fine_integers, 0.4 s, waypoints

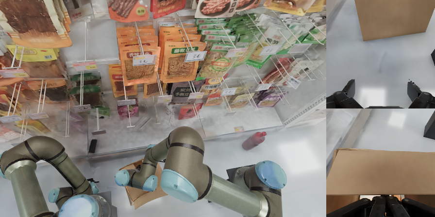R 176 95 279, 15 -45 -88, -95 -32 0, 0. L 177 432 56, 8 -66 -75, -100 -5 -7, 88. Camera -61 162 1539, 47 -17 -86, -19 -98 9
17639,9451,27858,22722,-16339,5677,2,17727,43233,5645,18465,-18122,7710,8760

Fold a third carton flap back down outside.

18141,8136,30153,22730,-16335,5680,0,17736,43249,5669,18341,-18050,7769,8760
